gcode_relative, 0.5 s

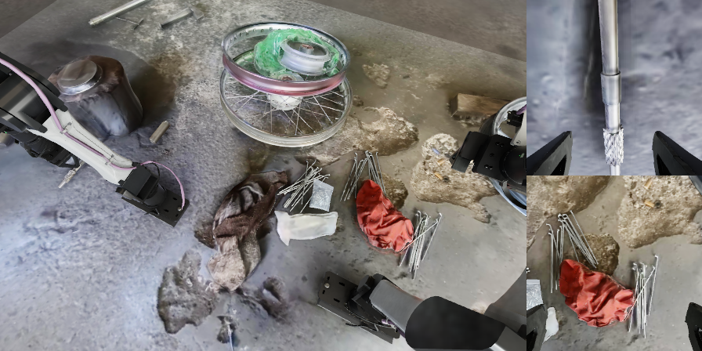R 284 -358 311, 46 0 -89, 0 -100 1, 90. L -27 630 41, -2 0 -100, 3 -100 0, 53. Camera -87 -87 714, 39 19 -90, 45 -89 0

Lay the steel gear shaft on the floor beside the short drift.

T2 G91 G1 X0.5 Y-0.4 Z-0.1 A0.0 B-0.2 C0.0 S53.9
